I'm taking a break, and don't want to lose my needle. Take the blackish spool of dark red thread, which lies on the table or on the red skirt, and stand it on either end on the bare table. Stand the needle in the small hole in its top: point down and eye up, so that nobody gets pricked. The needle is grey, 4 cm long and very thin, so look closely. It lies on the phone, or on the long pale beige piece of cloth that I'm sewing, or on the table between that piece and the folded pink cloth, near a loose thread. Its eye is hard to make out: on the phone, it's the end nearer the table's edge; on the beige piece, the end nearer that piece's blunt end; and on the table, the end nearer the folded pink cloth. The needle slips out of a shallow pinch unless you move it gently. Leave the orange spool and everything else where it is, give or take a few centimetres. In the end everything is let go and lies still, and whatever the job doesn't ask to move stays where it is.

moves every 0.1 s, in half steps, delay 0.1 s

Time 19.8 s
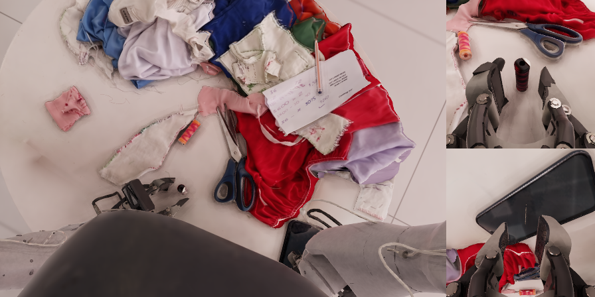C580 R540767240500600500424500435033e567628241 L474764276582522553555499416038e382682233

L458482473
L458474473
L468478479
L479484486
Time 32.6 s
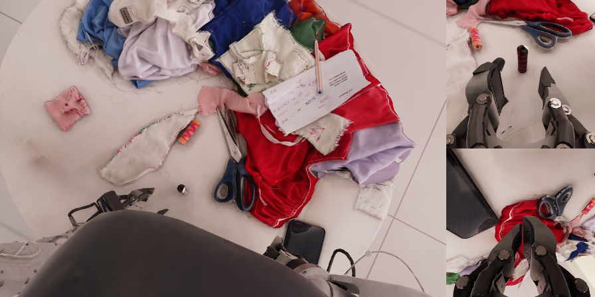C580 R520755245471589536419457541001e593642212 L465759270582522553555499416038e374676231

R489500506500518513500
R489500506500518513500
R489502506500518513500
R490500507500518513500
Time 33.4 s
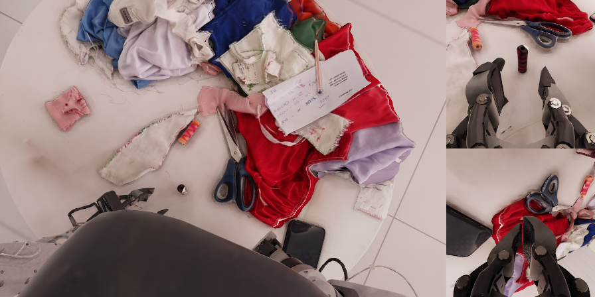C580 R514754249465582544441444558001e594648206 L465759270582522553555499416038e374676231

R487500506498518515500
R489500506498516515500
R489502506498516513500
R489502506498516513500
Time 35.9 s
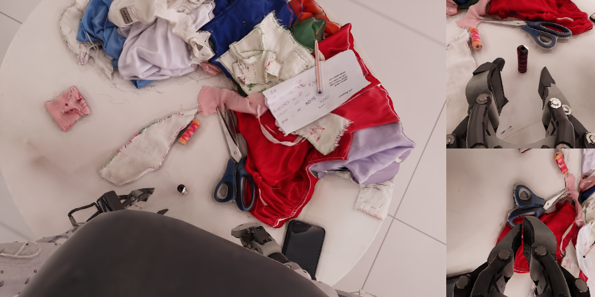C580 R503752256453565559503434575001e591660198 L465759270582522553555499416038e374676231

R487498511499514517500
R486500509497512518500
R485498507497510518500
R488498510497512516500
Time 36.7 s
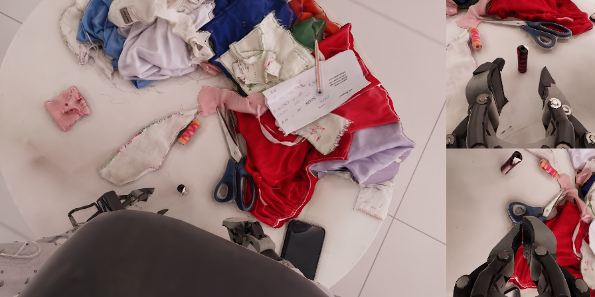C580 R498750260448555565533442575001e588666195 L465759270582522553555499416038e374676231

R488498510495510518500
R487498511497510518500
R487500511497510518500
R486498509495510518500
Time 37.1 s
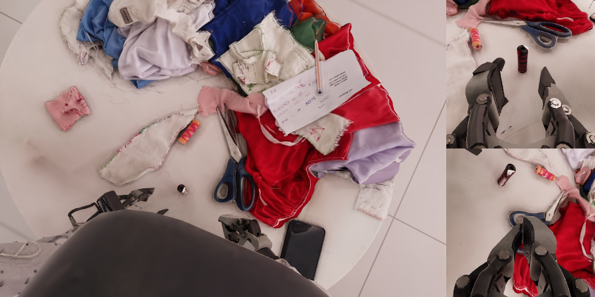C580 R495750261446550568545449574001e587669194 L465759270582522553555499416038e374676231

R487498511495510518500
R486498509496510520500
R486498509496510520500
R488498508495508518500
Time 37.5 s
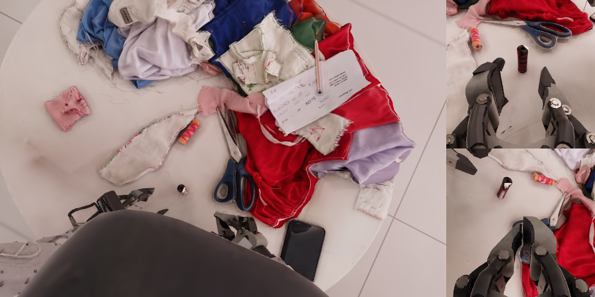C580 R493749263444545570557459571001e585672193 L465759270582522553555499416038e374676231

R487498511495508518500
R487498511495508518500
R486498509496508520500
R486498509496508520500e484520484
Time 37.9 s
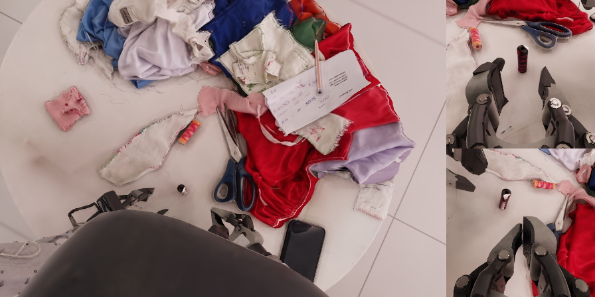C580 R490748265443539572566470569001e582674191 L465759270582522553555499416038e374676231

R486500509495508518500
R486500509495508518500
R486500509496506520500
R486498509494506521500
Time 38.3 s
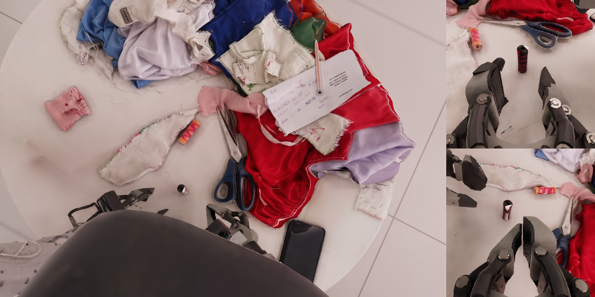C580 R487748267441533574573482566001e579678189 L465759270582522553555499416038e374676231

R486498509493508519500
R486496509497506518500
R486498509497504518500
R487500511498504515500
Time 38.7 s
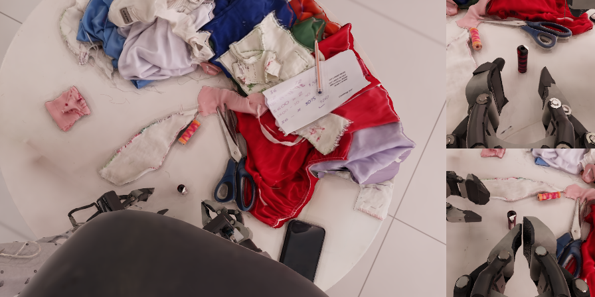C580 R485747268440527575577494563001e577681189 L465759270582522553555499416038e374676231

R487498511502502512500
R486498509503502510500
R487498511504502507500
R484498509506500506500
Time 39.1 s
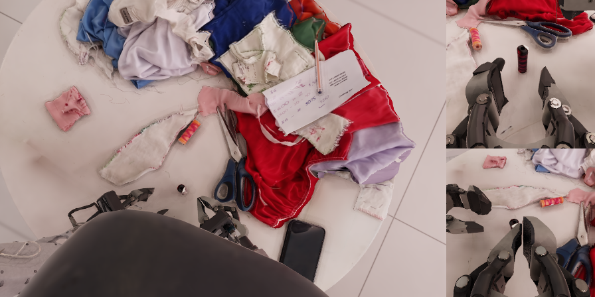C580 R482747270440521577579500562001e573683189 L465759270582522553555499416038e374676231

R484498509506500506500
R486498509506500505500
R486498509506500505500
R487498511506500506500
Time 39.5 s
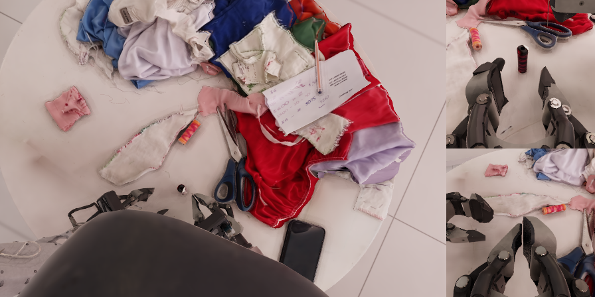C580 R480746272439516578579500562001e570685190 L465759270582522553555499416038e374676231

R484498509506500506500
R484498509506500505500
R484498509508500504500
R487496511508500506500
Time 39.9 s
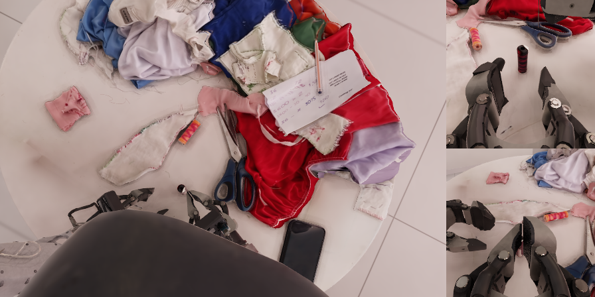C580 R477746274438510578579500562001e567687191 L465759270582522553555499416038e374676231

R486498509506500506500
R486498509506500505500
R486498509506500505500
R490498507506500505500
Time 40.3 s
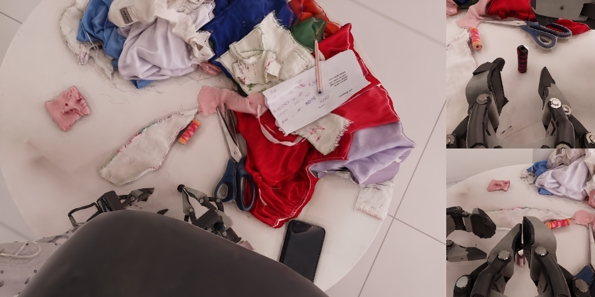C580 R475745275438504578579500562001e563689192 L465759270582522553555499416038e374676231

R492498507506500505500
R493500504
R495500504
R498502501
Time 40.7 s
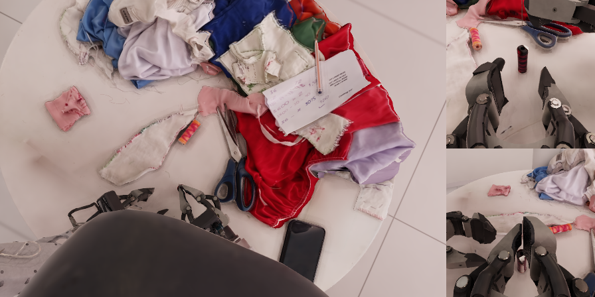C580 R473745276438500579579500562001e560690193 L465759270582522553555499416038e374676231

R498506501
R498510501
R498512501
R501510502
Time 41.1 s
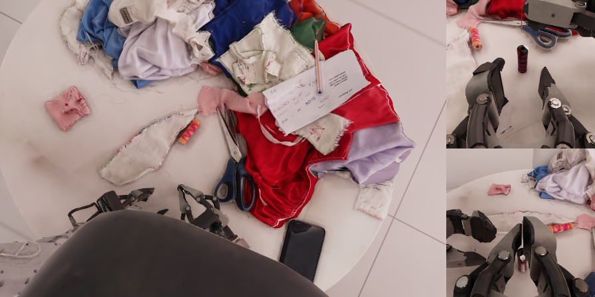C580 R473746276438500578578500562001e559691193 L465759270582522553555499416038e374676231

R499508503
R499504503
hold
hold
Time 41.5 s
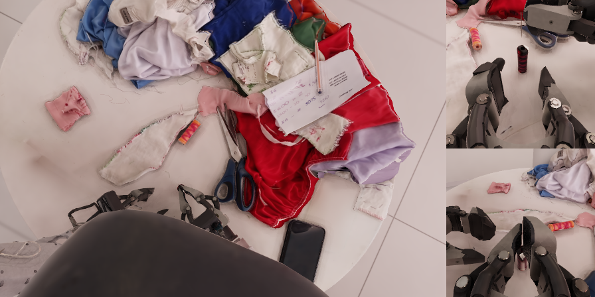C580 R473748276438500578578500562001e558691194 L465759270582522553555499416038e374676231

hold
R499500498
R499504496
R499508498
R500510500
R500510500
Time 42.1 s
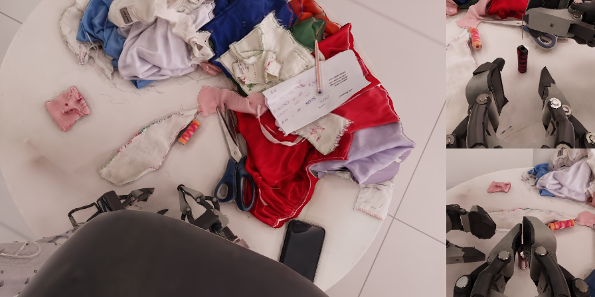C580 R473749276438500579579500562001e557691193 L465759270582522553555499416038e374676231

R500510500
R498510501
R498508501
hold
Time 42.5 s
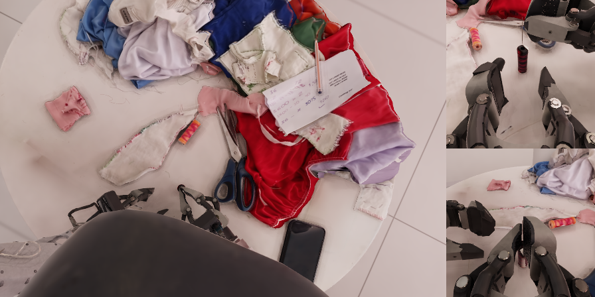C580 R473751276438500578578500562001e555692194 L465759270582522553555499416038e374676231

hold
hold
hold
R500502500
R502504499
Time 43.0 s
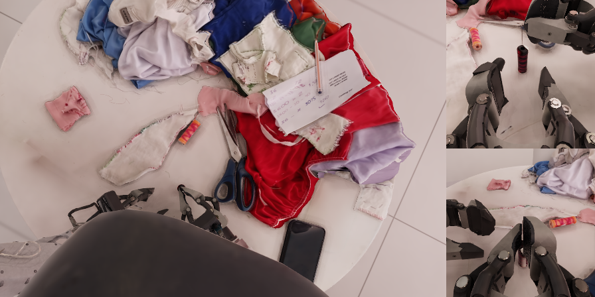C580 R473751276438500578578500562001e555692194 L465759270582522553555499416038e374676231

R502504499
R500504500
R500504500
R500506500
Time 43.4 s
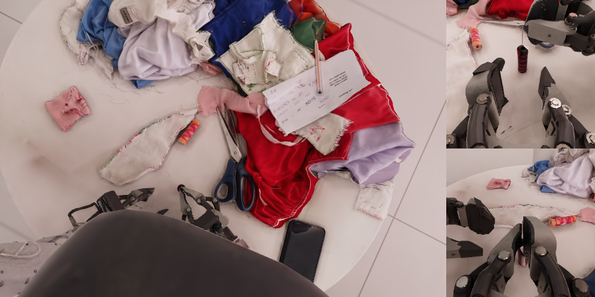C580 R473752276438500578578500562001e554692194 L465759270582522553555499416038e374676231

R500506500
R500506500
R500506500
R500508500
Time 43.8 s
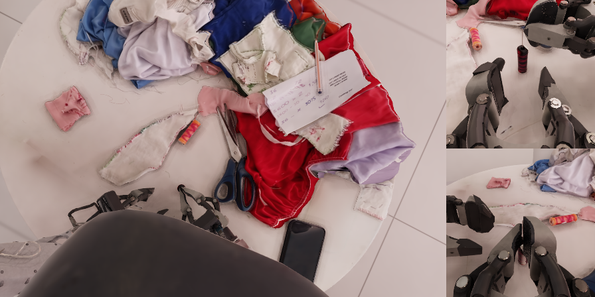C580 R473753276438500578578500562001e553693194 L465759270582522553555499416038e374676231

R500504500
hold
hold
hold
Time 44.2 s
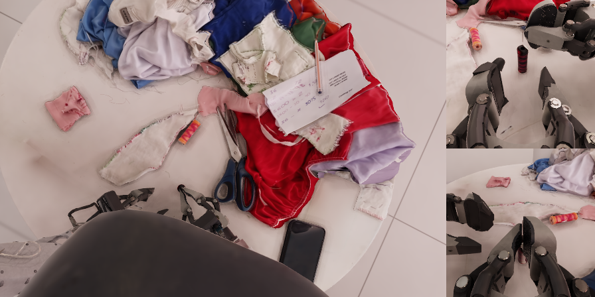C580 R473754276438500579579500562001e553693194 L465759270582522553555499416038e374676231

R500500500500500500534
R500500500500500500534
R500500500500500500525
R500500500500500500507
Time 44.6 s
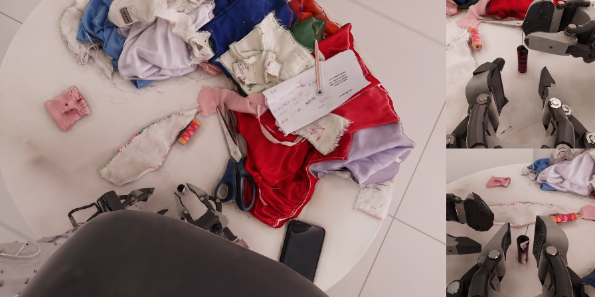C580 R473754276438500579579500562030e553693194 L465759270582522553555499416038e374676231

hold
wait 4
R503500495
R506498492
R516496478
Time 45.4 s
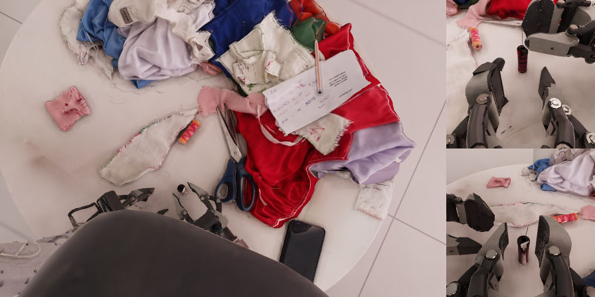C580 R473753275438499578579500562033e554693194 L465759270582522553555499416038e374676231

R526494469
R530484461
R530474461
R528468464
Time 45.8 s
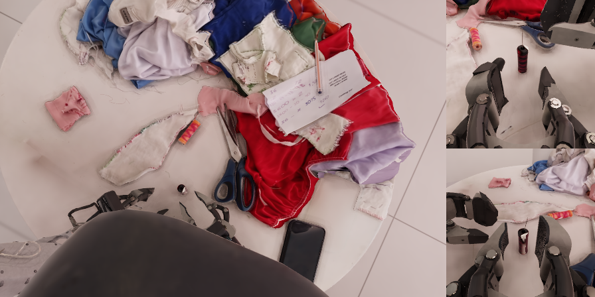C580 R477750270438499579579500562033e560691190 L465759270582522553555499416038e374676231

R528466468
R522474478
R516484484
R508494493
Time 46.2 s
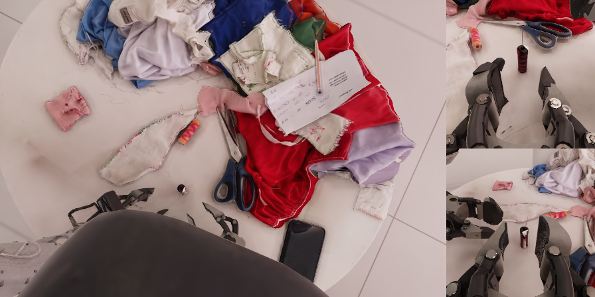C580 R482744265438499579579500562033e568687185 L465759270582522553555499416038e374676231

R503500497
hold
hold
hold
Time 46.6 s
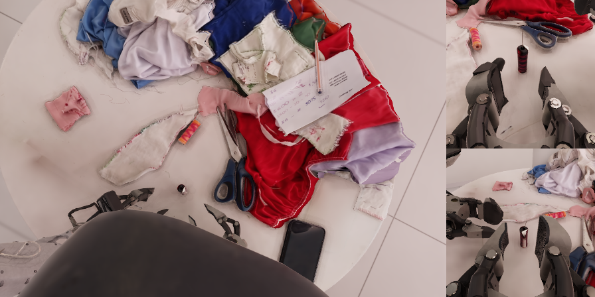C580 R482744264438499579579500562033e569687185 L465759270582522553555499416038e374676231

hold
hold
hold
hold
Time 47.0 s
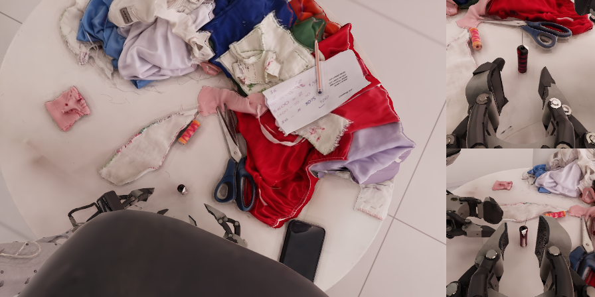C580 R482744264438500579579500562033e569687185 L465759270582522553555499416038e374676231

hold
hold
hold
hold
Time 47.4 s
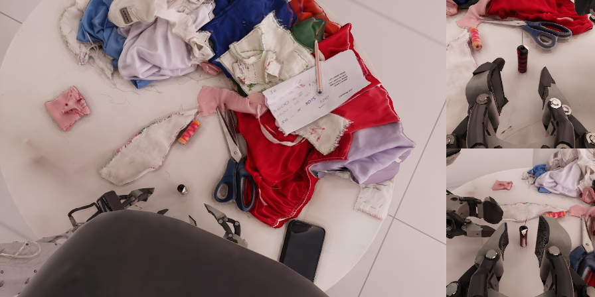C580 R482744264438500579579500562033e569687185 L465759270582522553555499416038e374676231

hold
hold
hold
hold
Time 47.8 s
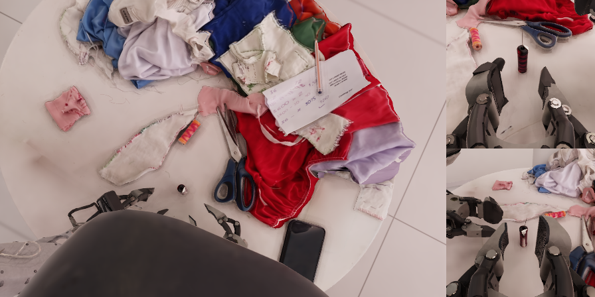C580 R482744264438500579579500562033e569687185 L465759270582522553555499416038e374676231

done
